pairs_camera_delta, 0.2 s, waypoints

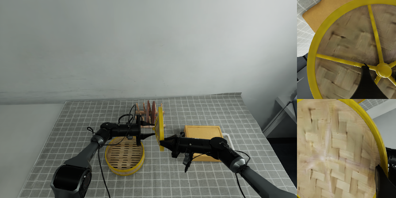R 64 188 683, -89 3 46, -41 39 -82, 10. L 19 152 781, 95 3 32, 0 -99 10, 36. Camera 890, -3 -70 -71

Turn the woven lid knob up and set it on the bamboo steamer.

R: grip=-10 | L: position x=+0 y=-1 z=+2 rotation rx=+0.0 ry=-0.7 rz=-0.1 grip=-6
